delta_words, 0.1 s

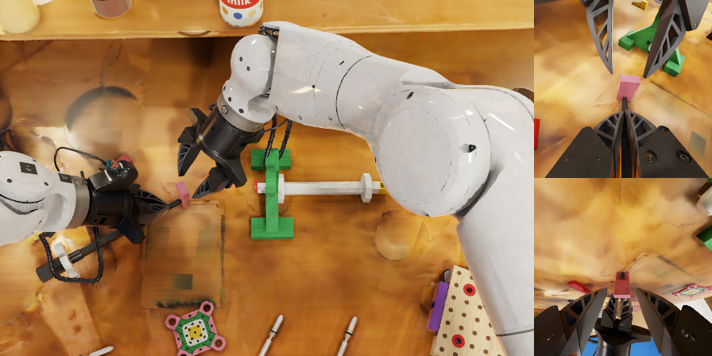R -126 719 325, -52 79 -32, 54 2 -84, 45. L -175 763 294, 59 77 25, 56 -16 -81, 10. Camera 784, 0 91 42, 100 0 0

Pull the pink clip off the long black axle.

R left 2 down 4 near 2 tipaway 0 open 1 L right 0 tipaway 0 close 10
